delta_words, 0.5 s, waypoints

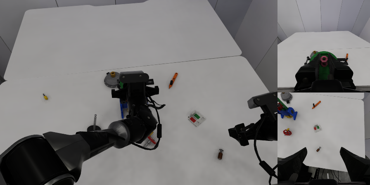R 319 513 261, -15 87 47, 96 1 28, 99. L -18 497 431, -11 29 95, 99 2 11, 20. Camera 688, 0 80 60, 100 0 0

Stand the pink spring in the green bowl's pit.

R open 1 L down 2 tipaway 0 open 16
